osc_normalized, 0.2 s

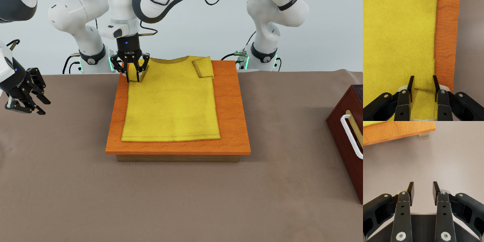R 544 -406 270, -2 25 -97, 98 -20 -8, 34. L 326 -181 158, 32 2 -95, 3 -100 -2, 34. Camera 1051 -40 870, -59 3 -80, 4 100 1

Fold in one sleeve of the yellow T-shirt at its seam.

[0.000, 0.000, 0.000, 0.000, 0.000, 0.000, 0.22, 0.011, -0.024, -0.043, -0.001, 0.003, 0.005, 0.22]
